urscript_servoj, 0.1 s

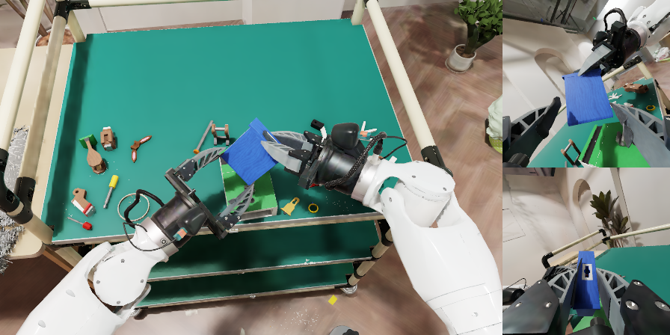R joints -67 -65 72 -76 44 20 45, 562 -60 192, 52 85 -3, 78 -49 -39, 28. L joints 63 -57 -38 -76 -4 -30 0, 532 4 142, 62 -78 10, -58 -54 -61, 80. Camera 179 6 746, 51 -5 -86, -9 -100 1
servoj([-1.1628, -1.1287, 1.2574, -1.3192, 0.7740, 0.3434, 0.7920]) # right
rq_move(172) # right
servoj([1.1050, -0.9893, -0.6573, -1.3335, -0.0717, -0.5239, -0.0079]) # left
rq_move(16) # left

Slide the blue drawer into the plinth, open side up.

servoj([-1.2798, -1.0564, 1.2987, -1.5658, 0.7219, 0.3367, 0.6740]) # right
rq_move(255) # right
servoj([1.0833, -0.9244, -0.6505, -1.4168, 0.0367, -0.4521, -0.0019]) # left
